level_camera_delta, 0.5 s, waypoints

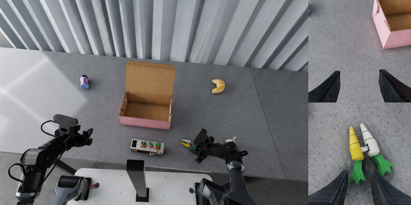R 226 817 280, -42 84 34, 61 -1 79, 28. L -273 655 299, 19 66 73, 96 1 -27, 50. Camera 834, 2 83 56, 100 -3 0

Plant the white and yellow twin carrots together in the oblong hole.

R483466524499465495533 L500500500500500500501
